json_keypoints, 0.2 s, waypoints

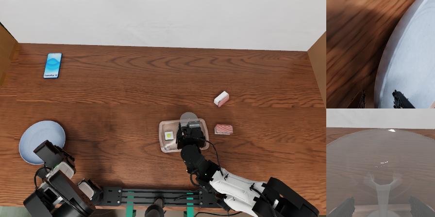R 268 -101 142, 96 8 -26, 9 -100 1, 49. L 162 446 25, 35 51 -78, 44 65 62, 23. Camera 1 0 919, 40 0 -92, 2 -100 1
{"right": {"points": [152.4, -110.5, 173.7, 264.9, -66.3, 142.0, 270.8, -135.4, 142.6]}, "left": {"points": [119.1, 384.0, 118.8, 171.1, 459.4, 38.4, 152.3, 431.8, 11.8]}}

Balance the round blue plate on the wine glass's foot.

{"right": {"points": [125.1, -110.7, 189.2, 237.4, -66.4, 157.2, 243.4, -135.7, 157.6]}, "left": {"points": [119.9, 384.5, 115.4, 171.3, 459.1, 33.8, 152.2, 431.7, 7.7]}}
